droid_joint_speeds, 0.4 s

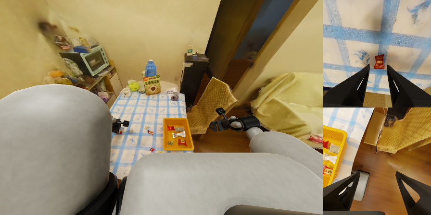R joints 26 44 24 -135 23 70 -24, 429 -331 148, 48 13 -87, 26 -97 0, 89. L joints -36 50 -59 -57 -14 0 -47, 447 418 42, 0 0 -100, -100 -7 0, 42. Torso joints 707. Base. Camera 66 61 711, 69 0 -72, 0 -100 0

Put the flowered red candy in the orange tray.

[0.00, 0.00, 0.00, 0.00, 0.00, 0.00, 0.00, 0.01, 0.03, -0.01, 0.05, 0.04, 0.00, -0.03, 0.00, 0.37, 0.000, 0.000, 0.000, 0.000]
